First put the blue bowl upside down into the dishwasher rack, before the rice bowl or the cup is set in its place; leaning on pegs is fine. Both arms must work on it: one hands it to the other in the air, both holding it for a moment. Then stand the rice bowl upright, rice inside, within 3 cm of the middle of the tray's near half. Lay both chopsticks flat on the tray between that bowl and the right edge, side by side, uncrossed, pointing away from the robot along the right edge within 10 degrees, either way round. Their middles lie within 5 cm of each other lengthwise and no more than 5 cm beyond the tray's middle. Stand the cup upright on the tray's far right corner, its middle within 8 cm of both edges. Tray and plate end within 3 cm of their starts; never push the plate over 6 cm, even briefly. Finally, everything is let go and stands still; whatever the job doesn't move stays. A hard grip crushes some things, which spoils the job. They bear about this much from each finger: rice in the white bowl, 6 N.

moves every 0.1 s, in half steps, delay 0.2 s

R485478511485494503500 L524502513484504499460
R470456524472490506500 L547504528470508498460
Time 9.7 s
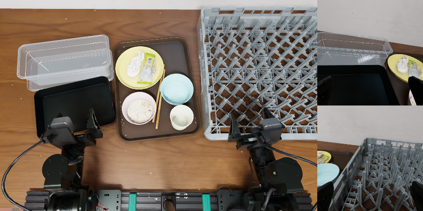C572 R562654297486509599599494514092 L441655298492514599599488510091

R459424532465486509500 L561492539462508498464
R452398535470484514500 L554464544467502499483
R450396537470484516500 L551458547470500498492
R445398538470482518500 L553466548468500497500
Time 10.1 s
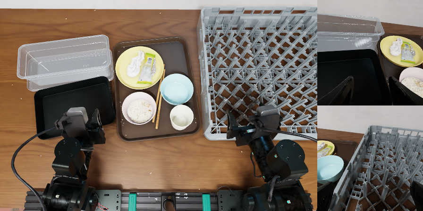C572 R559652300483530594598497519092 L450661301500537593599489504039

R443398537469482520500 L559470549466502495500
R441396537469480520500 L565470550467504493500
R439396536469480520500 L569468551467506491500
R437396538471480521500 L573470552467508491500
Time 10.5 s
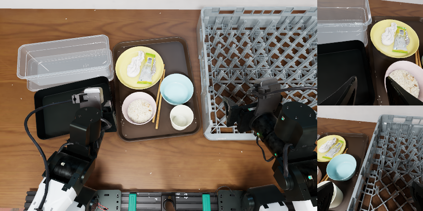C572 R553641306475552582597508525092 L460661307503560580600492503035

R437398538471480521500 L579468553468510489500
R437396538471480521500 L585470554466512489500
R435396538471480523500 L587474553464512486500
R435400540469480522500 L589478553464512486500
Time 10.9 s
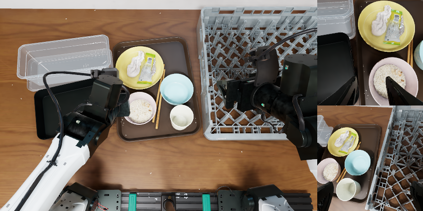C572 R547632311467567566594519528092 L468662313504577563600493502035

R449424528484486519500 L589480551464512486500
R463448519499492514500 L591480552464514486500
R476468499504494511500 L590488549464514486500
R480472498504496509500 L590496549462514486500
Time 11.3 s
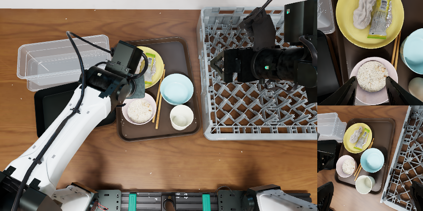C572 R540620317457577548590532530092 L481661321509592537600491499035

R484474499505496507500 L582520539462514488500
R486476499505498507500 L571534531466514487500
R486476499505498507500 L551530519476512489500
R486476499503498507500 L538524512486512489500
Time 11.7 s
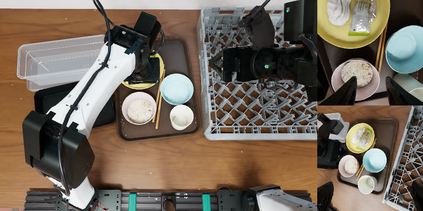C572 R539619317456576547589533531092 L491664327512598512599488497035

R486476499505498507500 L531518510494510491500
R486476499505498507500 L525520509495508493500
R485476501505498507500 L523522509497508493500
R485476501505498505500 L520518510499508494500
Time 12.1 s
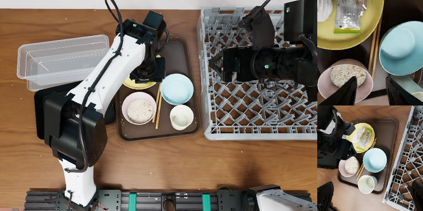C572 R539619317456576547589533531092 L495669328515599502599485497035

R485476501505498505500 L520516510499508494500
R485476501505498505500 L519518508499506496500
R487476501505498505500 L519522508499506496500
R487476501505498505500 L517520508499506496500
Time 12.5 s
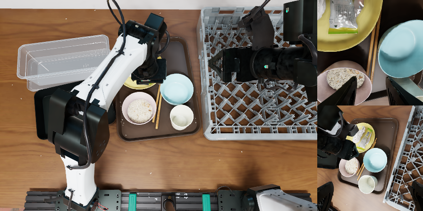C572 R539619317455576547589533531092 L496673328516599499599484496035

R489480502503498505500 L515516505498506498500
R492482500503498505500 L513514505498506498500
R492484500 L513510505500506498500
R492486500 L513506505501506496500
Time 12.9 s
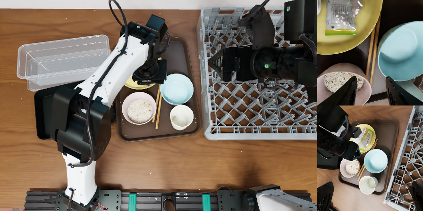C572 R538618317455575548589533531092 L497675328516599497599484496035

R492486500 L513504505501506496500
R492486500 L513506505501506496500
R492486500 L513504507501506496500
R492486500 L513504507501506496500
R492490500 L513506507501506496500
R494496501 L513506507503506496500
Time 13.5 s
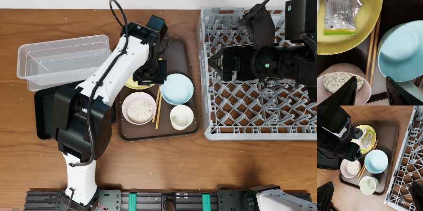C572 R538617317455575548589533532092 L497675328516599497599483496035

L513506507502506498500
L511506506500506498500
L511506504500506498500
L509506506500506498500
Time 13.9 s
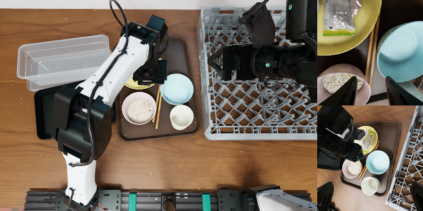C572 R537616317453574548588534532092 L497675328517599497598483496035

L511504504500506498500
L511504504500506498500
L511504506500506498500
L511504506500506498500
L511504506500506498500
L511502506502506498500
L511502506503506496500
L509500506
L509500506
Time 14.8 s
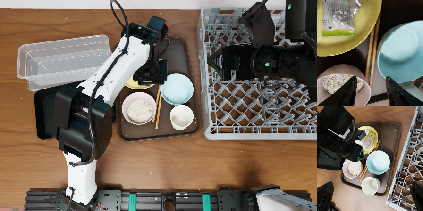C572 R537616317453574548588535532092 L497676328517599497598483495035

L509500506
L509500506
L509500506
L507500504
L505500503
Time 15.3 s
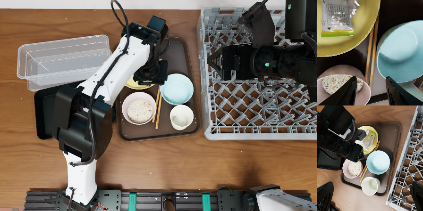C572 R537616317453574548588535532092 L497676328517598497598483494035

L504500501
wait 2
L513524505
L521544506
L516550499
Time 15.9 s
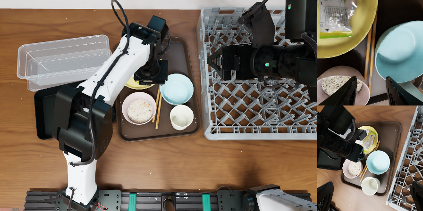C572 R537616317453574548588535532092 L498676328518598497598482493035

L509554488493498505500
L503550486493496505500
L500546488493494505500
L497544487493494505500
